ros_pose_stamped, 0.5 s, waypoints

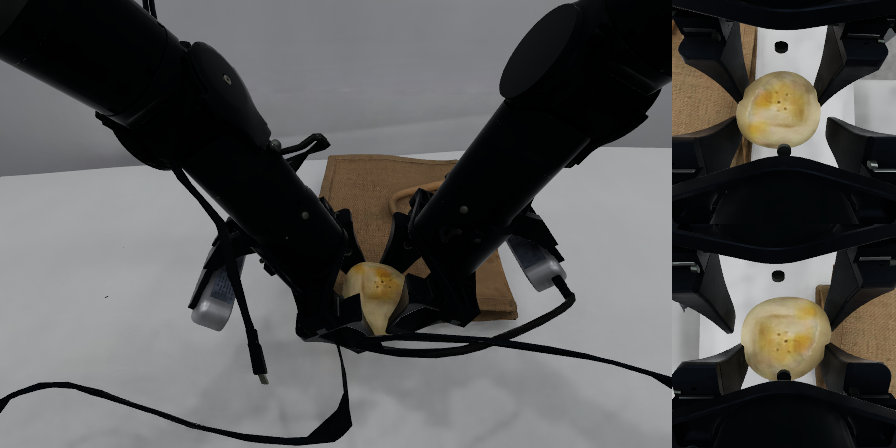R 230 -37 127, 0 46 -89, 100 -2 -1, 61. L 227 2 125, -2 -46 -89, -100 -2 3, 81. Camera 19 8 393, 77 3 -63, -1 -100 -5
right_pose: {position: {x: 0.2305, y: -0.0374, z: 0.1273}, orientation: {x: -0.694, y: -0.680, z: -0.165, w: 0.170}}
right_gripper: {position: 0.0613}
left_pose: {position: {x: 0.2274, y: 0.0017, z: 0.1249}, orientation: {x: 0.694, y: -0.680, z: 0.160, w: 0.175}}
left_gripper: {position: 0.0813}

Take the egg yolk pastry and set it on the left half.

right_pose: {position: {x: 0.2308, y: -0.0374, z: 0.1273}, orientation: {x: -0.693, y: -0.681, z: -0.165, w: 0.170}}
right_gripper: {position: 0.0552}
left_pose: {position: {x: 0.2318, y: -0.0009, z: 0.1237}, orientation: {x: 0.692, y: -0.682, z: 0.166, w: 0.169}}
left_gripper: {position: 0.0551}
